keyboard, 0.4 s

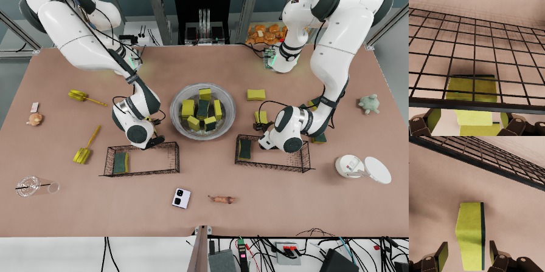R -320 870 378, -20 87 46, -90 2 -43, 60. L 325 895 399, -1 78 63, -100 1 -3, 81. Camera 931, -1 94 34, 100 1 0

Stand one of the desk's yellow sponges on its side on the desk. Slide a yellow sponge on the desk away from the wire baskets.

R> a4 f10 w7 x40 L> d1 w3 x43
